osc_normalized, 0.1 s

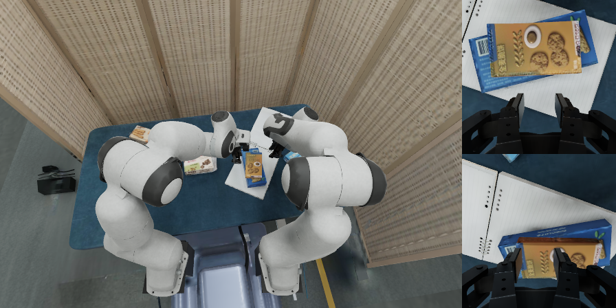R 467 -243 144, 4 30 -95, -100 9 -2, 36. L 438 -78 134, -2 -26 -96, -99 10 -1, 35. Camera -118 -22 1135, 50 -1 -87, -1 -100 1

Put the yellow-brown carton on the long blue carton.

[0.000, 0.000, 0.000, 0.000, 0.000, 0.000, 0.17, -0.002, 0.001, -0.005, 0.003, -0.002, -0.002, 0.17]
